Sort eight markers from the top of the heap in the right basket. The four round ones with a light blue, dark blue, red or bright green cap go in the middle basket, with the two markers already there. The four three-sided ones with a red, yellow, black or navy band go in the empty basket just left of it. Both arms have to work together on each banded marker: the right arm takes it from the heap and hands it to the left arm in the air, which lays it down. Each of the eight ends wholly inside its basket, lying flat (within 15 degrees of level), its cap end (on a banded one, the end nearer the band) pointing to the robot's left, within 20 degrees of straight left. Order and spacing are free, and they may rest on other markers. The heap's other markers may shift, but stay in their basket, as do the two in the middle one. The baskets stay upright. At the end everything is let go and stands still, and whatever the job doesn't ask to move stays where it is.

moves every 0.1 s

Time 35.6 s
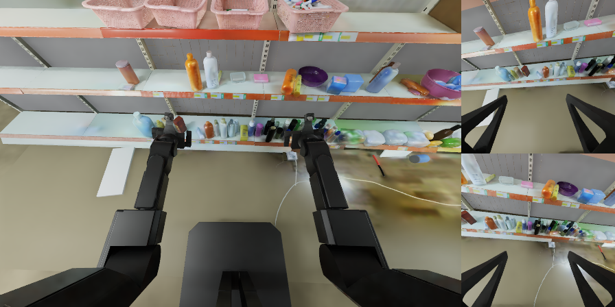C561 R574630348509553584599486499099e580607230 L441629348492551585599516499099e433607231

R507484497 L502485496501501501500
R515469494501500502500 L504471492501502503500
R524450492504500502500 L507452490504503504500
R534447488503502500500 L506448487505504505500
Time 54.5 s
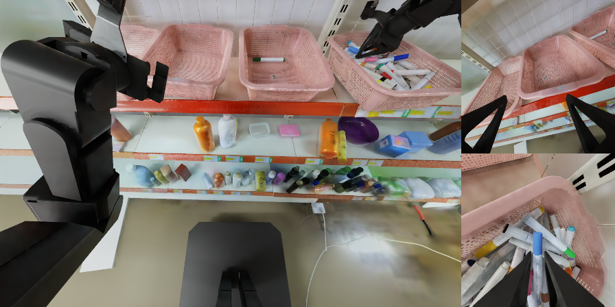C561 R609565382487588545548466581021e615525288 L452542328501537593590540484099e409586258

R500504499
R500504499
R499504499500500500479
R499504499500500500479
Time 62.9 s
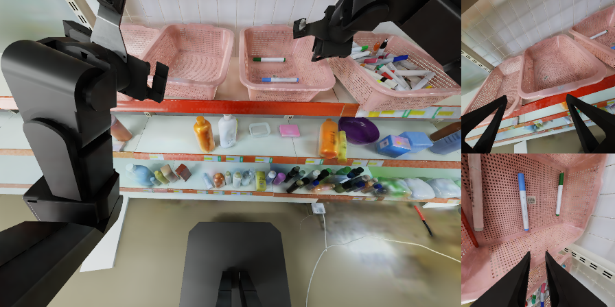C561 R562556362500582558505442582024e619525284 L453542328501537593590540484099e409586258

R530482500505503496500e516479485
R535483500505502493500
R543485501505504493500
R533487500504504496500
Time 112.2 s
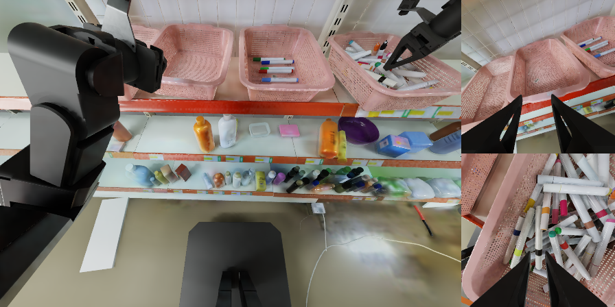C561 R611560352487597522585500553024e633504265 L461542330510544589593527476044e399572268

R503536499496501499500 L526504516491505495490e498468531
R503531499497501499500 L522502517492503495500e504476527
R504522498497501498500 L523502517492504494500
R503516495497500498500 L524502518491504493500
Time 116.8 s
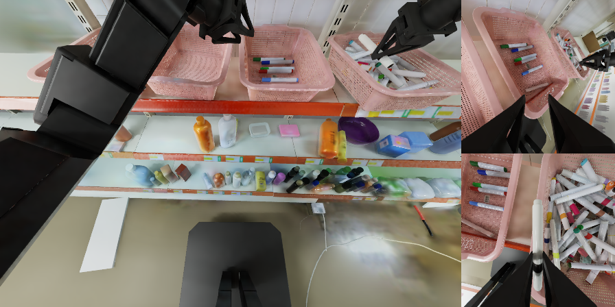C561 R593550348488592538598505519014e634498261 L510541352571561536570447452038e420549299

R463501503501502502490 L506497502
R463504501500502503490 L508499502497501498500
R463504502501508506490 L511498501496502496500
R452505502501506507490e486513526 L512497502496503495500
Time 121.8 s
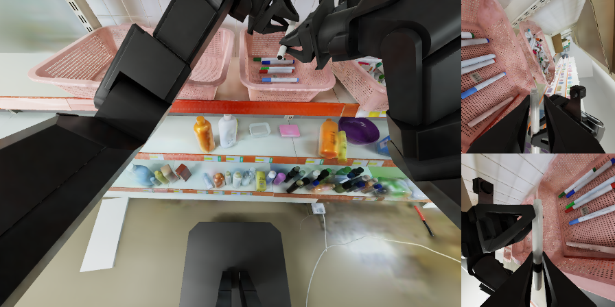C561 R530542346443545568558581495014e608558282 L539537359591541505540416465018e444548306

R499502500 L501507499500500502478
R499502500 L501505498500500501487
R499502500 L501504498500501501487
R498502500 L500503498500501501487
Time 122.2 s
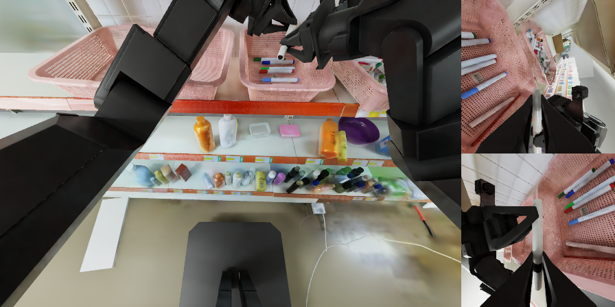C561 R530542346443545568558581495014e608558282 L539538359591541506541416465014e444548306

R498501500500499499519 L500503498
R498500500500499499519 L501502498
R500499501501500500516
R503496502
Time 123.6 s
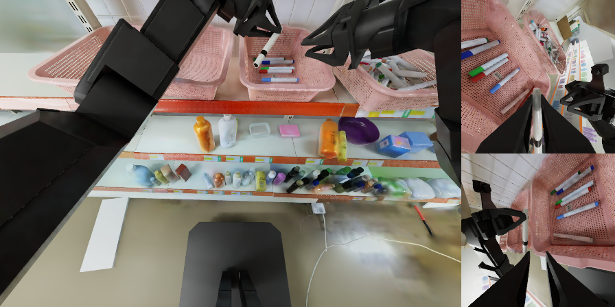C561 R542540339441553561565576496025e621549274 L529542360586552501544428446014e437544306

R526502505498499493500e516484489 L465503519508501509490
R526506503496496492500e517482487 L462505517511505511490
R526505506497500494500 L463503520508501509490e477474501
R531503507498501493500 L460503522508500509490e476472500
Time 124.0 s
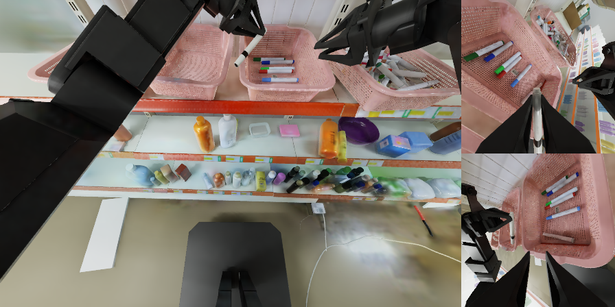C561 R549543339442560555570571497025e627543269 L520544364580560501545441433014e432539306

R528503504498497492500 L457505519512504511490
R528502506498500493500 L464503519508501509490
R531501507498501493500 L461504520507500509490
R529503505498497492500 L458503519512504511490e483474498
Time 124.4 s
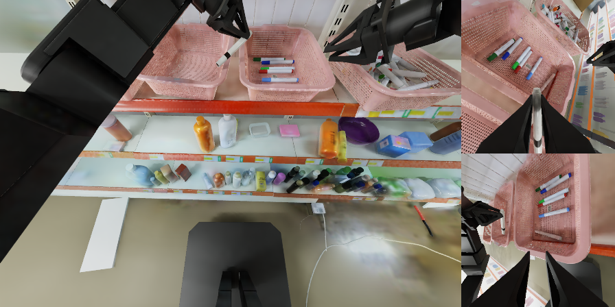C561 R556544339443565550575566499025e631538266 L511547367574567502544454423014e428534306

R529502506498500493500 L462500518508501508490e483473498
R533502507497501493500 L457501521508500509490
R532503505497497491500 L458505520512504511490
R540505506497498490500 L456508522513504512490
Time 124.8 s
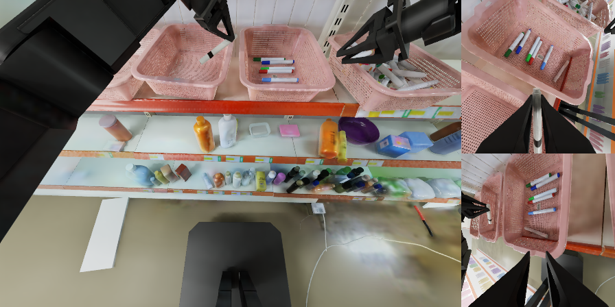C561 R566547340447574542582557503025e635531262 L499551372564576507538476411014e425526306

R542505506497499490500 L453507523513503512490
R540505506496498490500 L456507522513503512490e491476498
R538505506496498491500 L461507520513504511490e493477499
R539505507497499491500 L462510520514504514490
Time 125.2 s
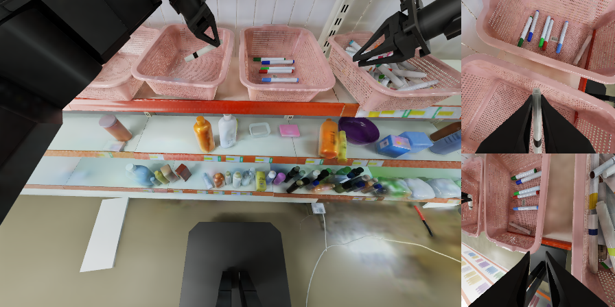C561 R578550341454582533588546507025e637526259 L488557378553583517529501404014e424521307

R539506506497498490500 L466510519513504511490
R538505505496498491500 L471511517513504511490
R537504505496498491500 L473509517514504511490
R537505506497498491500e502480497 L479509514514506511490
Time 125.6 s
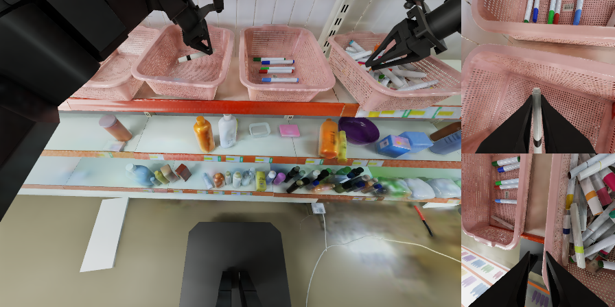C561 R589553342463589525593535513025e638523258 L482565384542586529517524404014e424519307

R535505505497498491500e502478498 L481509514513506512490
R527501502498501494500 L487501508508504507490
R524502503498500495500 L491500507508504506490
R523505502497497493500 L491502509511505507490
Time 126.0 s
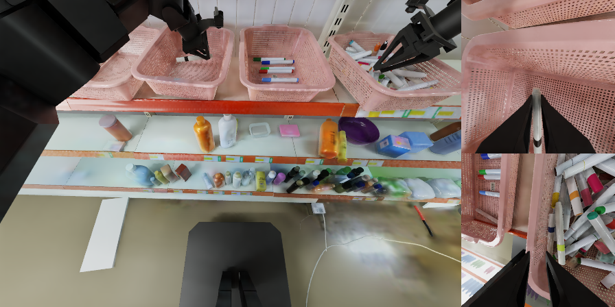C561 R597555342469593519595528517025e638518258 L479570387535586537505538408014e425519307

R522503505498500494500e499484501 L490504507509504507490
R516501504499500496500e499482501 L489505504505503505490
R513499502499499496500 L489505503503501503490
R514501501499500497500 L488505503502499503490
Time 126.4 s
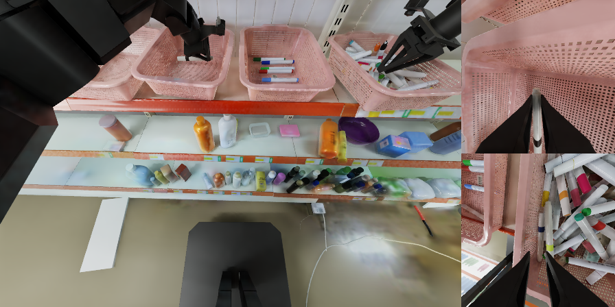C561 R601557343473595516595523519025e637514260 L479572389533585542499545410014e425519307

R512501501499500497500 L489506501502500502490
R511500502500500497500e499486500 L488509502
R510500502500500497500e499484500 L488511501501499503490
R512497501499500497500 L487510502501499503490
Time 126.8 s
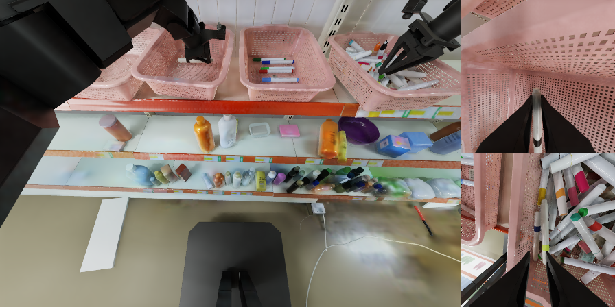C561 R603558343476596514596520521025e637511260 L479575389532584544497547412014e425520307

R510499500 L489505500501500502514
R507499501 L490502500500499501509
R505498500 L489501501500499501507
R505498500 L488501501
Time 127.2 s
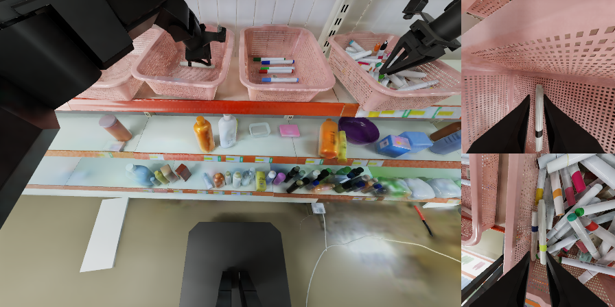C561 R604558344477596514596520521025e637511260 L479576389533584544496547412022e425520307

R505498500 L487501502
R505498500 L488501502
R505497501 L489501502
R504498500 L493500501
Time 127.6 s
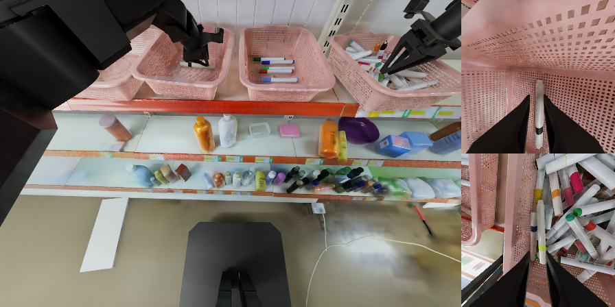C561 R605558344477596514596520521025e637511260 L477576389531584544497547412022e424520307

R503499500 L497499501
R502500499 L498499501
hold
hold
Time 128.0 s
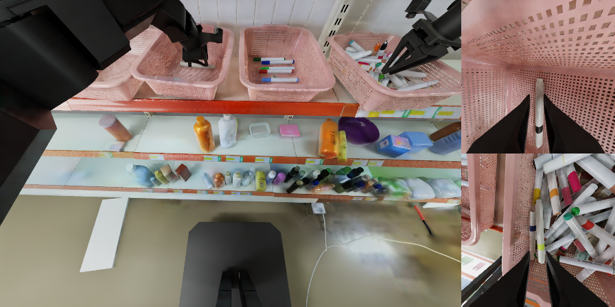C561 R605558344477596514596520520025e637510260 L476576389531584544497547412022e424520307

hold
hold
hold
R502509501500497500500 L500486496498498498516
R503519501500493500500 L500474491495497496516
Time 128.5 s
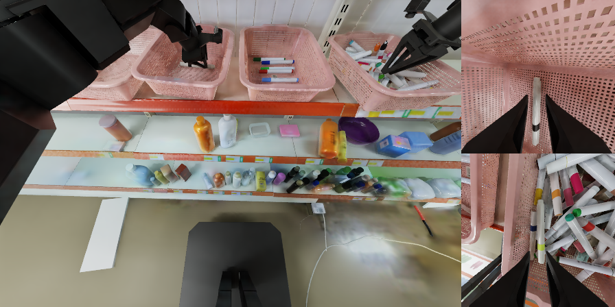C561 R605558344477596515595519525025e637511260 L476576387530586541499543410033e423520306

R502527501499497500500 L503468492494495492509
R499533500 L507465496494494490500
R495532498497500499500e496501508 L510471496493494489500
R494527499497499499500e495499508 L509476496491493489500
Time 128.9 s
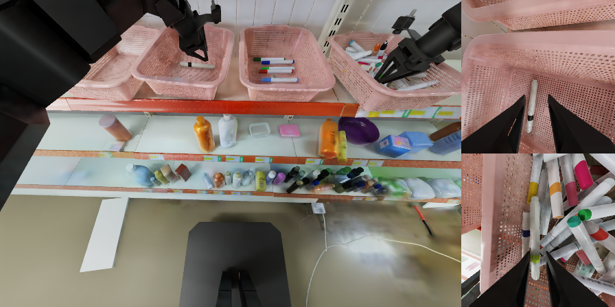C561 R606568344477596514595519525025e636512261 L478566383538587532511530405037e421519306

R495513499 L509479497491493490500
R495501504 L510480497491493490500
R494501503 L515479496491493490500
R494501503 L517481495491493490500
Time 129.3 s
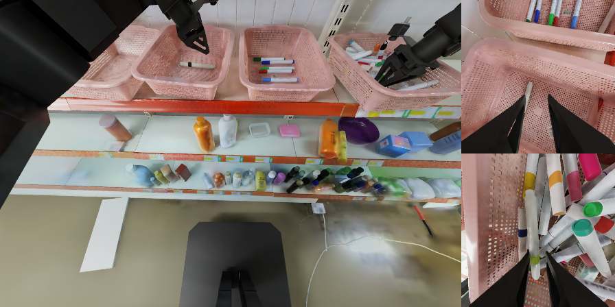C561 R607569344478597513595518525025e636511262 L480560380545586524526513404037e421519305

R494501503500499500475 L520482493491494490500
R494501503500499500475e496492506 L522484491491495490500
R495501502500499500487e496490505 L526485488491496489500
R499500501499500500487 L527488487490496489500
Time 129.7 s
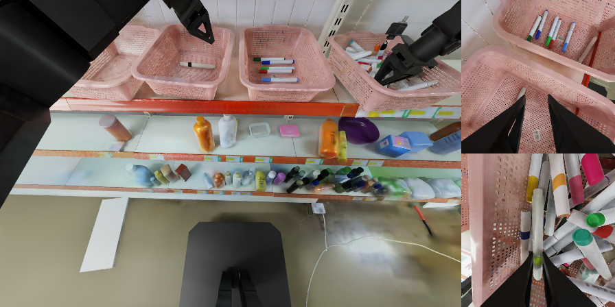C561 R606569345478597513595518526014e635509263 L485553378554582518538495408037e420520305

R498502500499500501487 L527490486490497490500
R498502500 L527489486490496490500
R498491498501500500490 L530488485490496489500
R498481496 L530490484491498490500
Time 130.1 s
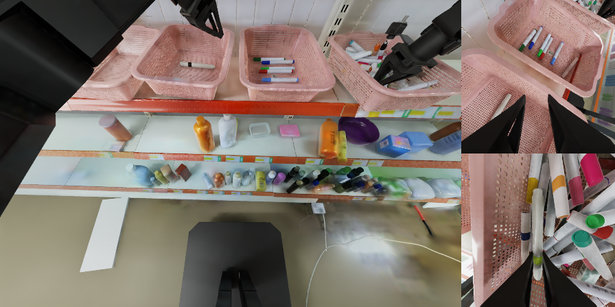C561 R605568345478597513595519525014e635509263 L492549375563577512546476414037e420522305

R498480497 L522494488495500494500
R496480498504502499490e502485493 L519495490497501495500e502496501
R495484496504504499490e502485492 L519495491497500495500e502494501
R495483493503502498490 L512499493498500500500
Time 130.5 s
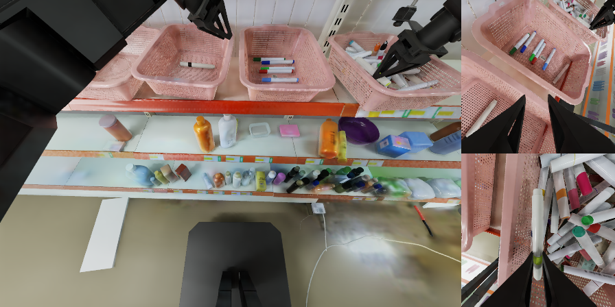C561 R602562345480596517596516523014e635505262 L498549372567573509546468417037e420523305

R497488493502502499490 L510490495499500498500
R498492494502502499490 L509490496499500497500
R500491495502502499490 L509490496499501497500
R500490496503502499490 L509490496499501497500
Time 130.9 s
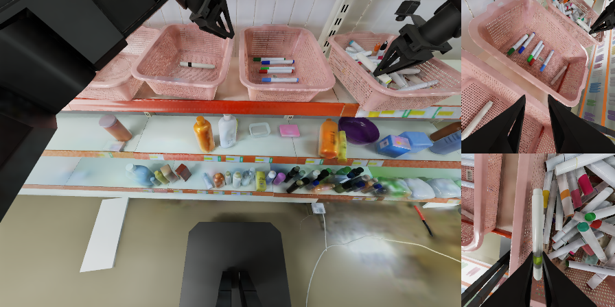C561 R600559344481596519597515520014e636503261 L499548371569572508547465419037e420522305

R501490497503502499490 L509491496499500497500e501491501
R501490496503502499490 L510492495499501497500e500490501
R502491497e501489494 L504494496
R503494497e501490495 L502493498
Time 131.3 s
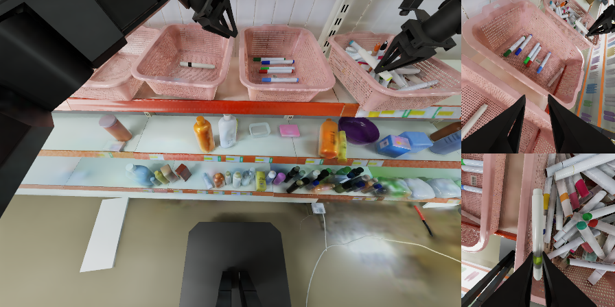C561 R599557344482596522597514519013e636502260 L501548370570571507546462420037e421521305

R504496497 L501494499
R504500497 L502494499
R504500497 L502494499
R504500497 L501494499
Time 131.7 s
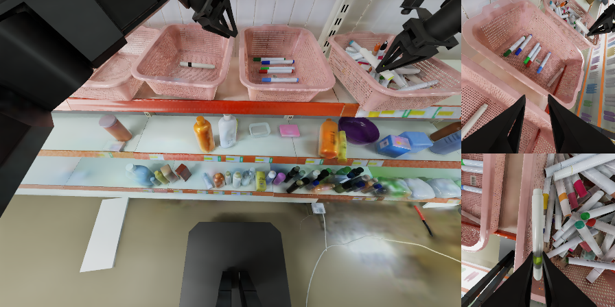C561 R600557343483596522597513519013e636501260 L501547370570571507546462420037e421521305

R503498497 L502494499
R502498498 L501496499
L501498499
hold
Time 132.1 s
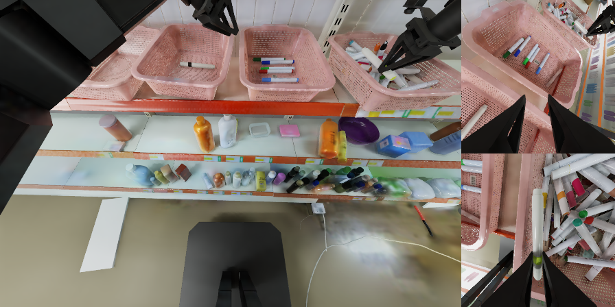C561 R600556343483596522597513518013e636500259 L502546370571570507545462419037e421520305

hold
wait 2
R486494499502505499490 L504498498497498498500
R472489497504510499490 L509496495495496496500
R466489496504504499490 L509497495497498497500
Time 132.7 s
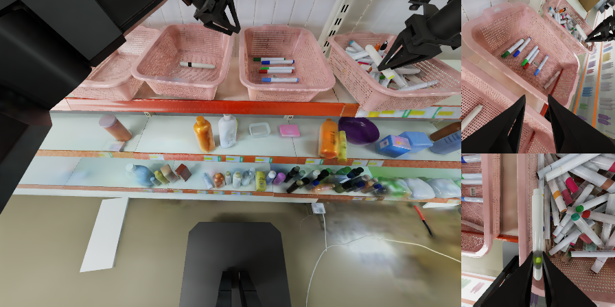C561 R597555342487595527599512506013e636500259 L503545369572569507547458423037e421520305

R461489497504502500490 L510499493497499497500
R458488500505505502490 L511498494495497496500
R452483499506504503490 L513496492495498495500
R463487500505501501490 L510499494496499496500
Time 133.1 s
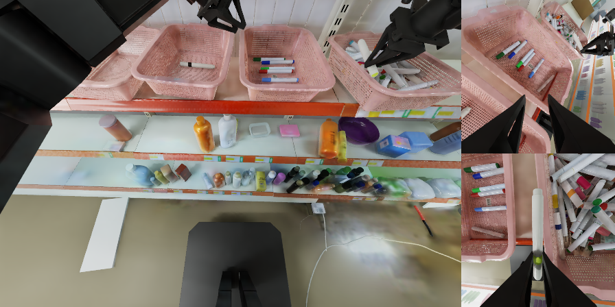C561 R585551341489593534599514495013e633498263 L506542367575566506549452427037e420520305

R463488500505500504490 L510501494496499496500
R462489501505505507490 L513502493494498495500
R454490500505504507490 L515501491494498495500
R462499498502499505490 L513502493496499496500
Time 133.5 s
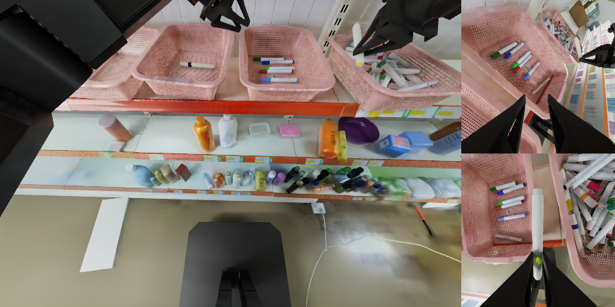C561 R573545342485589543597522488013e631499268 L509541366578563506550445433037e420521305

R463503497502498508490e493523517 L514501492496499496500
R463501500503503512490e494533518 L516501492493497494500
R459504498502500512490 L518501490494499494500
R453502499503497514490 L520500488494499494500
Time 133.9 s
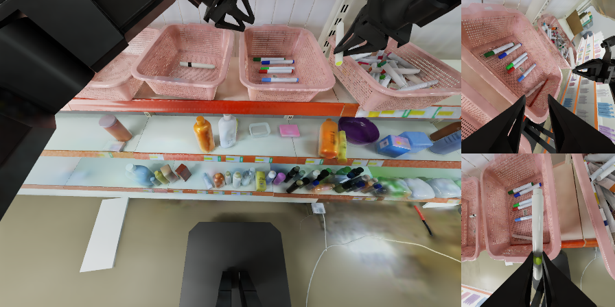C561 R563545342476585547593534486013e629507272 L511540365580559506550439438037e420522305

R456500501504499518490 L524498487492497493500
R469504500502499512490e490543514 L522499488495500495500
R468505499501498513490e487550514 L523499487495501495500
R459502501504498519490 L524498488491497493500
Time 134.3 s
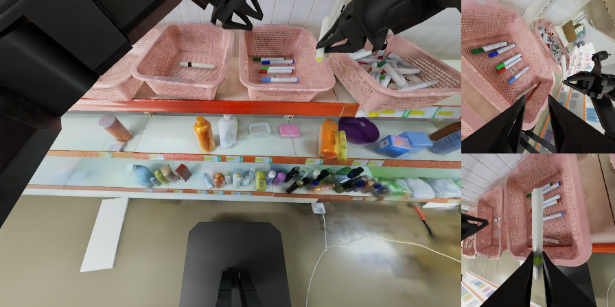C561 R550543343459573554583554488013e626523277 L517537362584553507549429449037e421525305

R469506498501497513490 L520500489494499495500
R473506497500497511490 L520500488496501495500e511521502
R475499501503500513490e481543507 L519499490495499494500e512524502
R471505499501499514490e477550508 L521499489494499493500
